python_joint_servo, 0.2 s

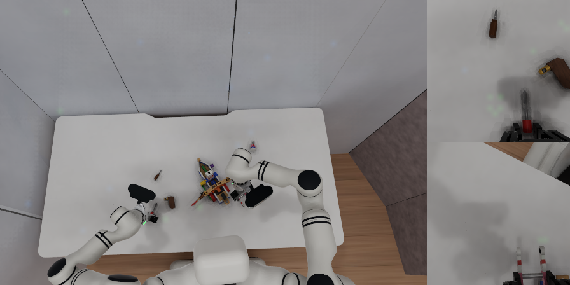R joints 80 98 29 61 88 -78 31, 306 -91 102, -11 -7 -99, -53 85 -1, 36. L joints -12 -86 -52 -101 -39 66 -200, 252 269 14, 16 -5 -99, -39 -92 -2, 23. Camera 68 22 1350, 34 -1 -94, -3 -100 0
right.servo_j([1.405, 1.702, 0.508, 1.058, 1.542, -1.365, 0.540])
right.gripper.move(0.036)
left.servo_j([-0.203, -1.498, -0.910, -1.759, -0.683, 1.157, -3.496])
left.gripper.move(0.023)

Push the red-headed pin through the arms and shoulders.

right.gripper.move(0.020)
left.gripper.move(0.000)
